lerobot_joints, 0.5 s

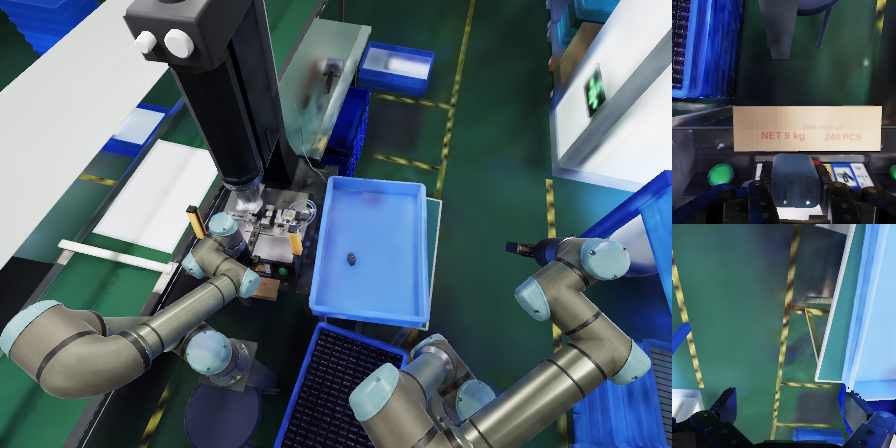R joints 44 -126 110 -96 -70 -41, 381 -456 431, 49 0 -87, 2 100 1, 88. L joints 69 -108 141 -124 -90 -19, 326 402 99, 0 0 -100, 2 100 0, 37. Camera -110 -15 1270, 50 9 -86, 18 -98 0
{"right_j1.pos": 44.0, "right_j2.pos": -126.0, "right_j3.pos": 109.8, "right_j4.pos": -96.0, "right_j5.pos": -69.8, "right_j6.pos": -40.5, "right_grip.pos": 100, "left_j1.pos": 69.3, "left_j2.pos": -107.7, "left_j3.pos": 140.9, "left_j4.pos": -123.8, "left_j5.pos": -90.3, "left_j6.pos": -19.3, "left_grip.pos": 43}

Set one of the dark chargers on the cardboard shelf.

{"right_j1.pos": 44.0, "right_j2.pos": -126.0, "right_j3.pos": 109.8, "right_j4.pos": -96.0, "right_j5.pos": -69.8, "right_j6.pos": -40.5, "right_grip.pos": 100, "left_j1.pos": 74.4, "left_j2.pos": -82.7, "left_j3.pos": 149.5, "left_j4.pos": -156.8, "left_j5.pos": -90.2, "left_j6.pos": -14.6, "left_grip.pos": 0}
